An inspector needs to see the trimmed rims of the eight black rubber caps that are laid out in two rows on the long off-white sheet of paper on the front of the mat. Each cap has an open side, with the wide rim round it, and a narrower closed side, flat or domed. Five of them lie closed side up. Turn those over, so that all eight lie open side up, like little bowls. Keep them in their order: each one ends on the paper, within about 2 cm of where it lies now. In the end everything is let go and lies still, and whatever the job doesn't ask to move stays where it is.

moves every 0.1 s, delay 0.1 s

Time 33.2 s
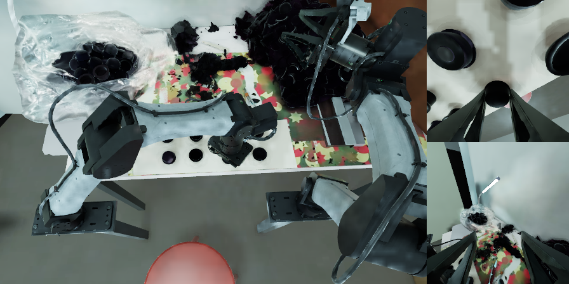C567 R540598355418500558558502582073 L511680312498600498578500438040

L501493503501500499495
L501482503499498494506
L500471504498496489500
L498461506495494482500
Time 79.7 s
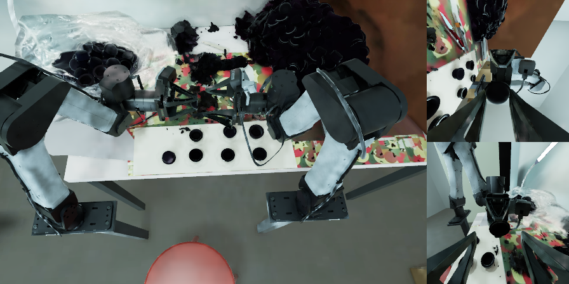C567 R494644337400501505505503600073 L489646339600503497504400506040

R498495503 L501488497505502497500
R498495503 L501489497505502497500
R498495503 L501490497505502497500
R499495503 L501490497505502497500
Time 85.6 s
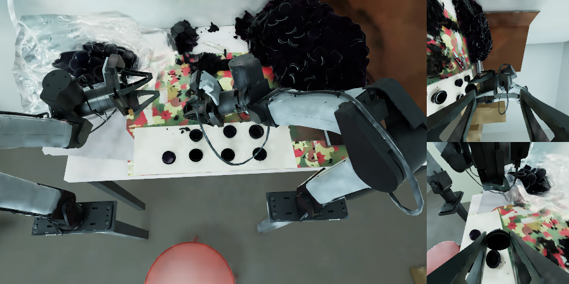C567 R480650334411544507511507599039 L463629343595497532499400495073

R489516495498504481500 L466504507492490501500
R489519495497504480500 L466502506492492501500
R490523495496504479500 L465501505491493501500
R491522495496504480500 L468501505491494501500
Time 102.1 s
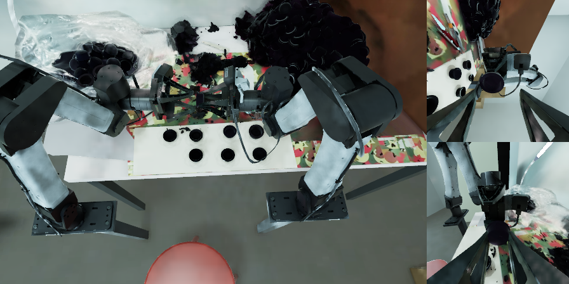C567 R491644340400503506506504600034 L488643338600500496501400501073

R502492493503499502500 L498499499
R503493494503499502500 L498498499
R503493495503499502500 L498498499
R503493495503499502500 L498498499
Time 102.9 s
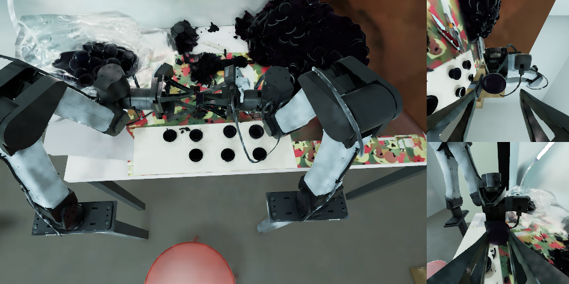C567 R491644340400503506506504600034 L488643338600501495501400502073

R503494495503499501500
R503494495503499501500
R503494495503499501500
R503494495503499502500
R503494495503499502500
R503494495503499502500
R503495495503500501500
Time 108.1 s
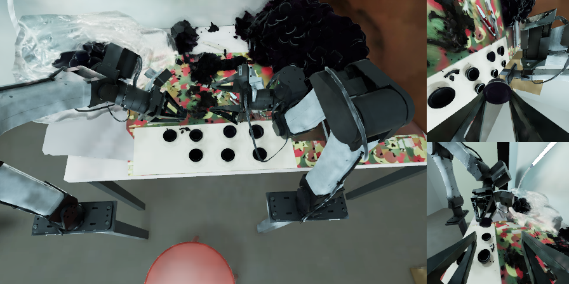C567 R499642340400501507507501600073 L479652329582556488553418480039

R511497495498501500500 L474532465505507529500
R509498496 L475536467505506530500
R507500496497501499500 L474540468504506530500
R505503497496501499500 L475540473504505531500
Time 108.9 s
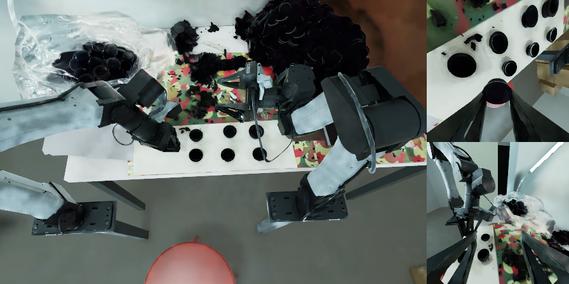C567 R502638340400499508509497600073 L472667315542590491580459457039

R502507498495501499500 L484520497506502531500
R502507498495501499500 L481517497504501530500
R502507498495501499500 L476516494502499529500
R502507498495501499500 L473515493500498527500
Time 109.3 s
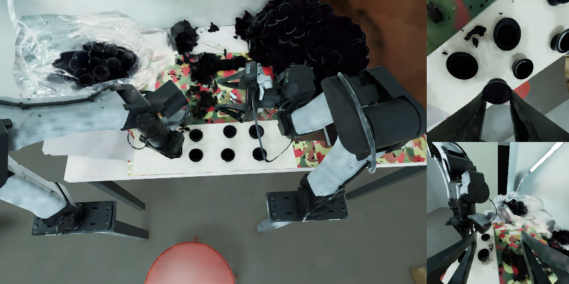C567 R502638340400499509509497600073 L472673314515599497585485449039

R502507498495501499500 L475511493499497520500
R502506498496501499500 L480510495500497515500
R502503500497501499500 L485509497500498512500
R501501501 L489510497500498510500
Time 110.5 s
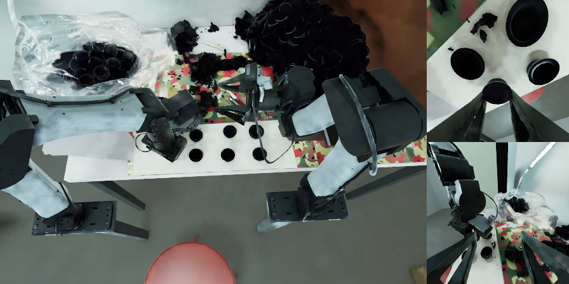C567 R502640339400501509509502600073 L469676315502600500586498448039

L492502496498498503500
L492502495498498503500
L492502495498499504500
L492502494498499504500
L492502495498499504500
L491502495498498504500
L491502495498498503500
L481509490496497509500
L470516484494495514500
L471515484494496513500
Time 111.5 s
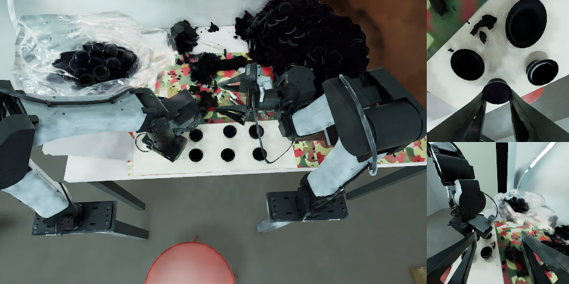C567 R502640339400501509509502600073 L469676315502600501586499449039

L472515484494496513500
L485506490496498507521
L496498496498499501521
L499491498499500500513
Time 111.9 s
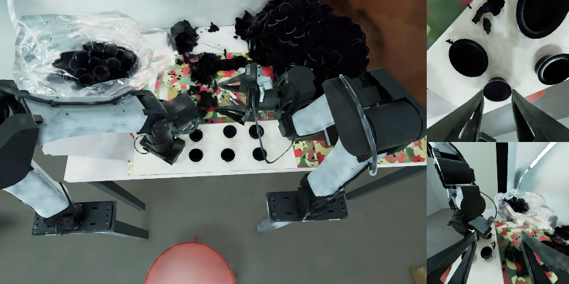C567 R502640339400501509509502600073 L467678313499600499586501450059

L501483499500500499500
L499470499
L493459496
L485455493498500502500
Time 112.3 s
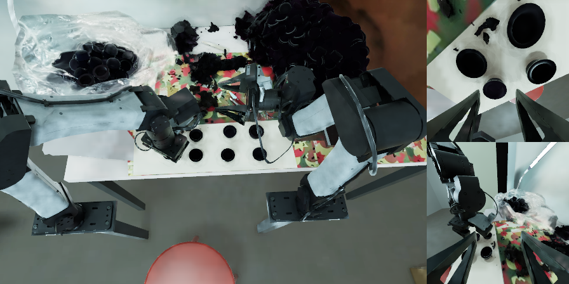C567 R502640339400501509509502600073 L469673315502600502586499449059

L479455490496500504500
L471458488495499506500
L467460488494499507500
L463462487494499506500
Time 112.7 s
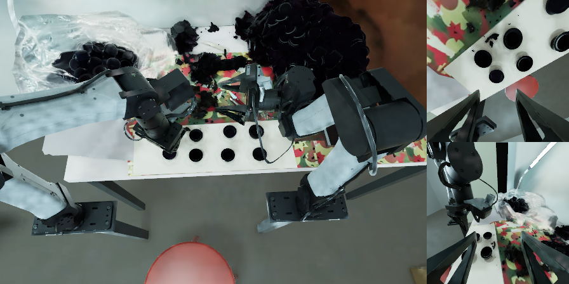C567 R502640339400501509509502600073 L468658316505600504586498449059

L461463487495500506500
L469475486495500506500
L478487487495500506500
L485498488495500506500
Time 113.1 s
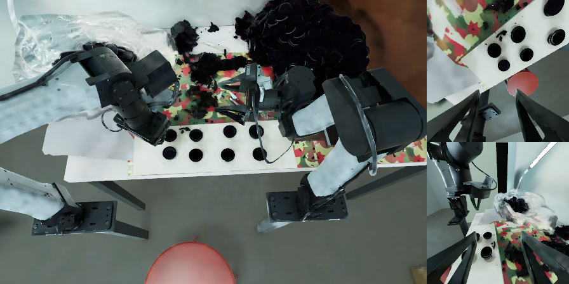C567 R502640339400501509509502600073 L461647316504600504586498449059

L487501490495500505500
L489501492496500504500
L490501492496499504500
L490501493496499504500
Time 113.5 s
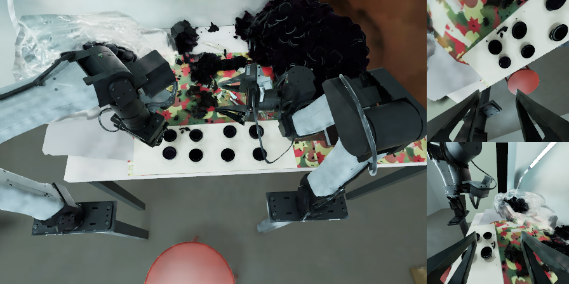C567 R502640339400501509509502600073 L460647315503600502586499449059

L490501493496499504500
L491501493496499504500
L491501493496499503500
L491501493496499503500
L491501493496499503500
L491501493497499503500
L491501493497499504500
L492501494497499503500
L492501494497499503500
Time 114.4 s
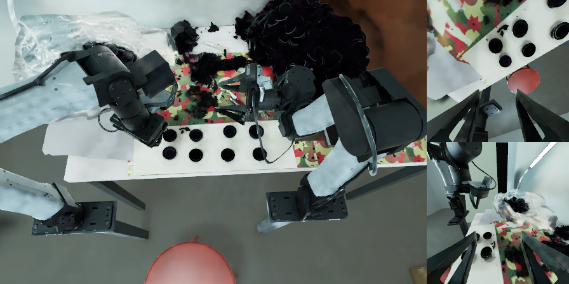C567 R502640339400501509509502600073 L459647314502600502586499448059

L493501495497499503500
L493501495497499503500
L493501495498499502500
L494501495498499502500
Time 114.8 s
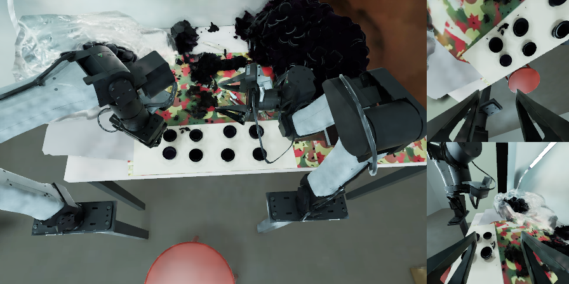C567 R502640339400501509509502600073 L459647314501600501586500448059

L494501496498499502500
L494501496498499502500
L494501495498499502500
L494501495498499502500
L494501495498499502500
L494501495497499502500
L494501495497499502500
L494501496498499502500
L495501496
L495501496
L495501496
L495501496
L495501496
L496501496
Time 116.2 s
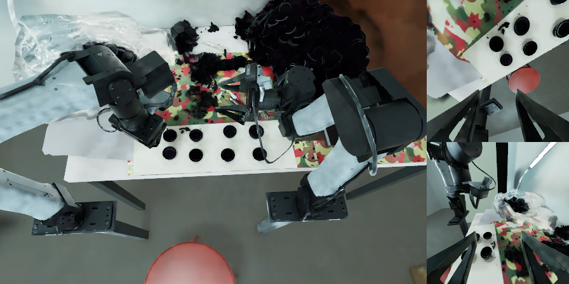C567 R502640339400501509509502600073 L459647314501600501586500449059

L496501497
L497501498
L498500498
L498500498
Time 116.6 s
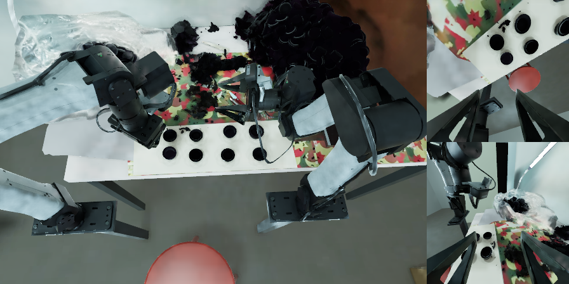C567 R502640339400501509509502600073 L458647313500600500586500449059

L498501499
hold
hold
hold
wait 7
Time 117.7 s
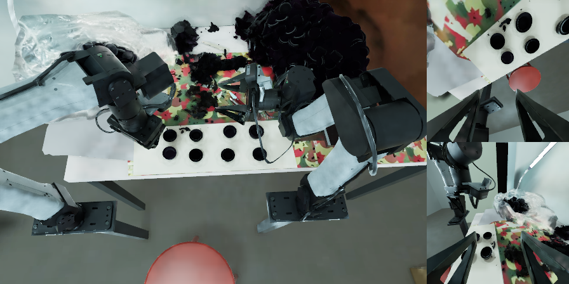C567 R502640339400501509509502600073 L458647313499600500586500449059

hold
hold
hold
hold
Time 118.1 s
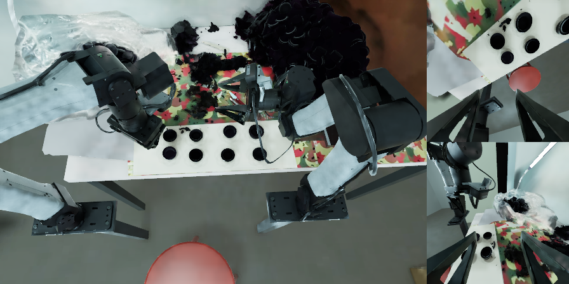C567 R502640339400501509509502600073 L458647313499600500586500449059

done
